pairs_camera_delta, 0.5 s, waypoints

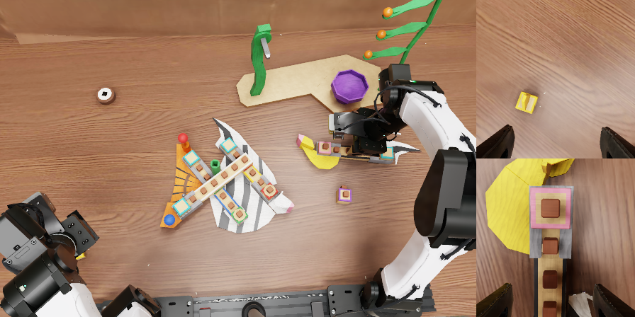R 283 -39 883, -24 29 93, 7 -95 32, 55. L -336 147 696, -30 -7 95, 79 -58 21, 60. Camera 888, 0 -34 -94

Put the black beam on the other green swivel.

R: position x=+3 y=+5 z=+11 rotation rx=-1.6 ry=+0.9 rz=+0.7 grip=+1 | L: position x=+0 y=+0 z=+0 rotation rx=-0.1 ry=+0.0 rz=+0.0 grip=-1
